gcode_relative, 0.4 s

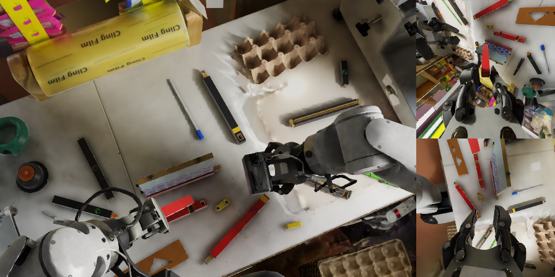R 352 -162 178, 19 64 -75, 98 -19 8, 37. L 333 49 282, 17 -52 -83, -4 84 -54, 18. Camera 200 2 1063, 28 -12 -95, -39 -92 0

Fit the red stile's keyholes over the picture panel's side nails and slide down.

T1 G91 G1 X0.0 Y0.0 Z0.0 A0.0 B0.0 C0.0 S37.7
T2 G91 G1 X4.5 Y-18.5 Z-12.7 A-2.2 B0.7 C-2.5 S3.8
